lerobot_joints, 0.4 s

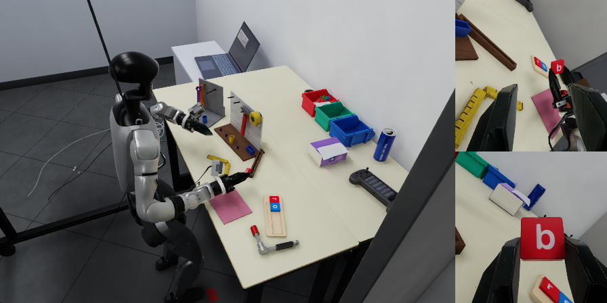R joints 5 -29 16 -7 -15 -9 -26, 313 -182 84, 99 6 15, -5 -78 62, 31. L joints -5 32 0 -37 -99 45 17, 261 39 133, 64 -75 -17, -39 -51 77, 41. Camera -80 -961 913, 30 71 -64, 92 -39 0
{"right_j1.pos": 4.9, "right_j2.pos": -29.4, "right_j3.pos": 16.2, "right_j4.pos": -6.8, "right_j5.pos": -15.2, "right_j6.pos": -9.2, "right_j7.pos": -26.1, "right_grip.pos": 37, "left_j1.pos": -5.2, "left_j2.pos": 31.7, "left_j3.pos": 0.0, "left_j4.pos": -36.6, "left_j5.pos": -99.1, "left_j6.pos": 44.8, "left_j7.pos": 17.3, "left_grip.pos": 49}

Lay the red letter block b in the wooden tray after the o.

{"right_j1.pos": 1.9, "right_j2.pos": -34.0, "right_j3.pos": -0.3, "right_j4.pos": -11.4, "right_j5.pos": 17.7, "right_j6.pos": 16.8, "right_j7.pos": -11.9, "right_grip.pos": 1, "left_j1.pos": -23.1, "left_j2.pos": 41.4, "left_j3.pos": -11.1, "left_j4.pos": -30.8, "left_j5.pos": -95.3, "left_j6.pos": 58.6, "left_j7.pos": 26.5, "left_grip.pos": 42}
